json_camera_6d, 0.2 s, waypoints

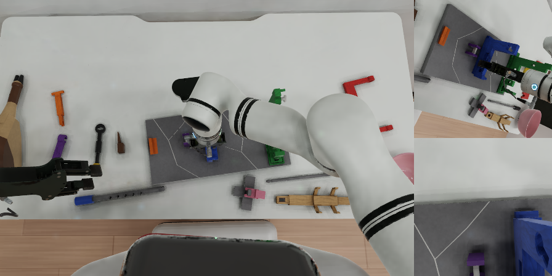R 2 18 824, 2 22 98, 99 -14 1, 27. L -200 67 535, 77 2 64, 53 -59 -61, 37. Camera 861, -2 -22 -98
{"right": {"position": [0.002, 0.018, 0.824], "rotation": [-0.136, -0.966, 0.218, 0.991, -0.137, 0.012], "gripper": 0.027}, "left": {"position": [-0.200, 0.067, 0.535], "rotation": [-0.363, -0.807, 0.466, 0.526, -0.590, -0.612], "gripper": 0.037}}

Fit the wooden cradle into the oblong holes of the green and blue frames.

{"right": {"position": [0.023, 0.015, 0.775], "rotation": [-0.240, -0.947, 0.214, 0.971, -0.237, 0.036], "gripper": 0.028}, "left": {"position": [-0.199, 0.068, 0.535], "rotation": [-0.362, -0.807, 0.466, 0.526, -0.590, -0.613], "gripper": 0.036}}
